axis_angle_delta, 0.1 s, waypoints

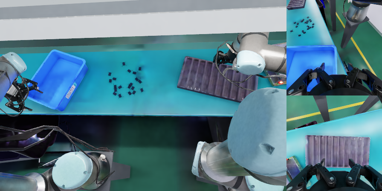R 456 -293 103, 5 2 -100, 24 97 3, 88. L 293 599 100, -7 -34 -94, -93 36 -7, 88. Camera 2 3 867, 38 10 -92, 4 -99 -9

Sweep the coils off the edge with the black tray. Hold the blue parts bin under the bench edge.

right position: -0.8 1.7 -3.9; rotation: -0.38 0.79 -0.49 3.3
left position: 0.0 0.0 0.0; rotation: 0.02 -0.65 -0.76 0.2
